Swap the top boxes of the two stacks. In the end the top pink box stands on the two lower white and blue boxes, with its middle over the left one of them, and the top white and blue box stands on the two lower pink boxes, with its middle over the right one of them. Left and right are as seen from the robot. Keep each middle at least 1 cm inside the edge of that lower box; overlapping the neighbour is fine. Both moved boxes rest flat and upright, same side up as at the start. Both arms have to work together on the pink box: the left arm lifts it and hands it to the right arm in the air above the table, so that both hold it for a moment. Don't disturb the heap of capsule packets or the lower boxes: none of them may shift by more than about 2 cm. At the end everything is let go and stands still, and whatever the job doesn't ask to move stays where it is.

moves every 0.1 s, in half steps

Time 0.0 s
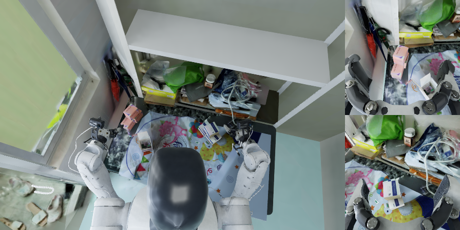C566 R592757358479525595598505520121e578781236 L423751355524526593597494476120e429777236

L500512508499504501500
L501526518497506503500
L502540528494510503500
L502550534493514504500
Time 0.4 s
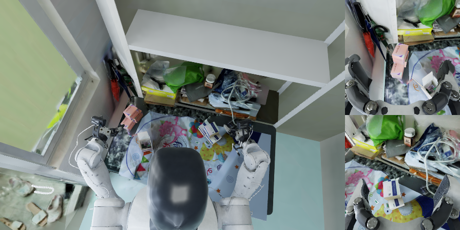C566 R592757358479525595598505520121e578781236 L423757359529529591596496471120e426777239

L502552537491514506500
L502552537491514506500
L502550537493514504500
L499552537493514504500e453484521
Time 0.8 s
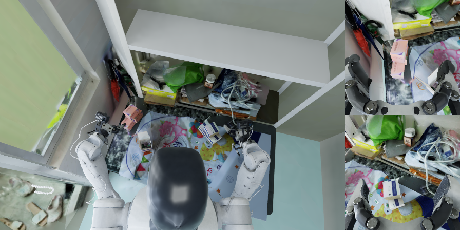C566 R592757358479525595598505520121e578781236 L424767365536535587593497463120e422775243

L501552538491514506500e445480520
L501556535490514507500
L502554537491514506500
L501550535493512504500
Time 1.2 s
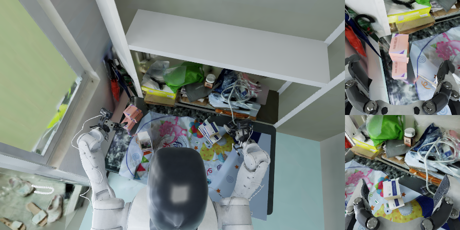C566 R592757358479525595598505520121e578781236 L424779372544541580588498453120e413771250

L500530523494508503500e456478512
L501526518496506501500e449474508
L498534518494508506500
L501536518493508504500
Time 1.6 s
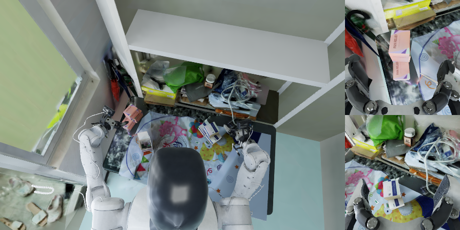C566 R592757358479525595598505520121e578781236 L424785376547545576586498448120e406767253

L500518514497506503500
L500514511e465476507
L500514511499504501500e459474504
L498520507496506504500
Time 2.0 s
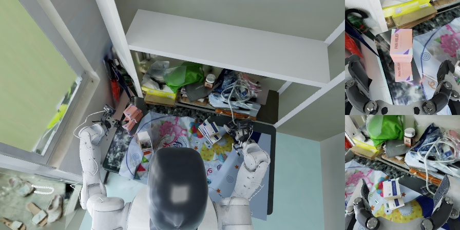C566 R592757358479525595598505520121e578781236 L424788378549547574584498446120e401764255

L501514507
L500512508499504501500
L500514508e476478510
L500508508e469476505
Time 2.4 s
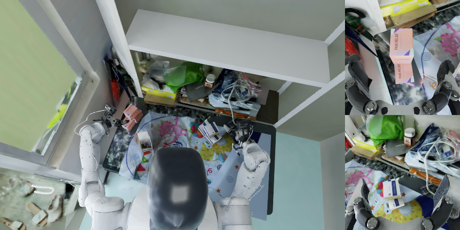C566 R592757358479525595598505520121e578781236 L424791380550547573583498444120e399761258

L499508501
hold
hold
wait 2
L504512507499500501493
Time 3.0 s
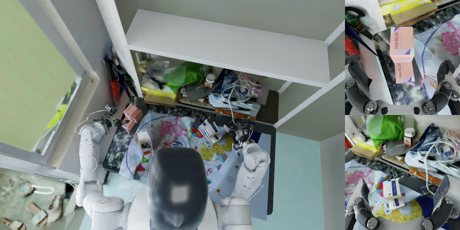C566 R592757358479525595598505520121e578781236 L424792380550548572583499444119e398760258

L508526514499500501493
L518542524500500500484
L524552527499500499488e509494530
L528554529499500499481e508490534
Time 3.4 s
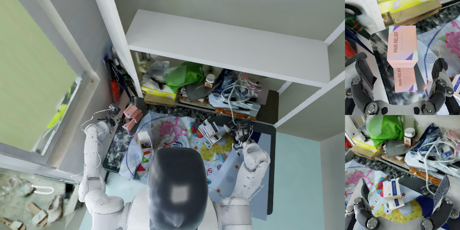C566 R592757358479525595598505520121e578781236 L428800385550548573583498444101e400760263

L521556530499500501487
L519542523500502500486
L517528517499502499492
L508514509497500500460
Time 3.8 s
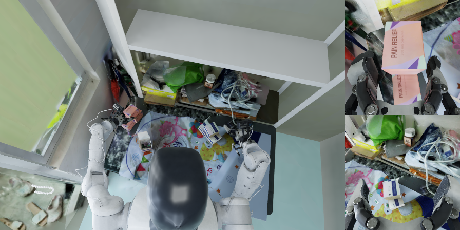C566 R592757358479525595598505520121e578781236 L430807389550548572583498444079e403759268

L506504503500500500460
L503502500500500500460
L503502500500500500460
L503502500500500500460
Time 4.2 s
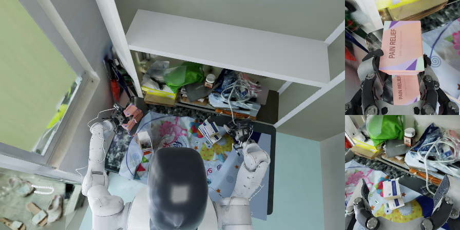C566 R592757358479525595598505520121e578781236 L431808390550548572583498444057e403759269

L503502500500500500460
L501482499
L501460499
L497432503e472484491
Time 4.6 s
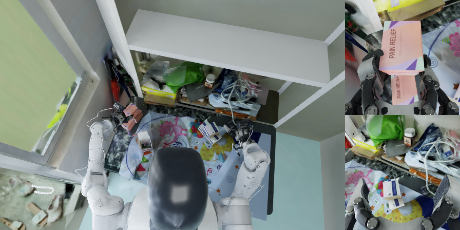C566 R592757358479525595598505520121e578781236 L431803389550548572583497444057e402759268

L496420501e466480491
L497424500
L501430501
L497456503
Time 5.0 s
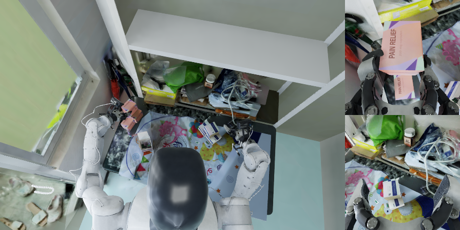C566 R592757358479525595598505520121e578781236 L431789389550549572583498444057e397756267

L497480503
L497498500
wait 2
L497496500
hold
